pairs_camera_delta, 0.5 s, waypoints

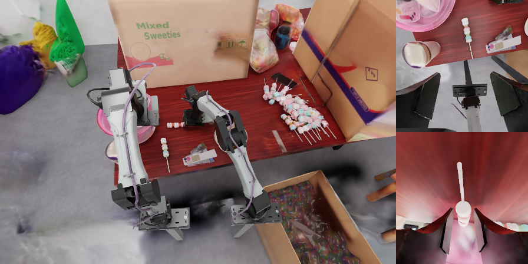R -70 -46 1134, -23 43 88, 8 90 -42, 36. L -198 -29 772, 3 6 100, 100 -5 -3, 87. Camera 1618, -3 -53 -84

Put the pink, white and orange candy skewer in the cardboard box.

R: position x=+1 y=-1 z=+1 rotation rx=+0.5 ry=+0.3 rz=-0.1 grip=-10
